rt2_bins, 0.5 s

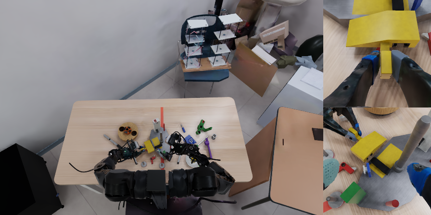R 272 -14 134, 39 75 -53, 89 -46 0, 83. L 285 114 31, 35 -79 -50, -92 -40 -1, 10. Camera -131 -18 1224, 52 1 -86, -2 -100 -2

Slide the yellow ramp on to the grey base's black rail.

0 128 128 128 128 128 128 26 130 120 128 127 128 128 255
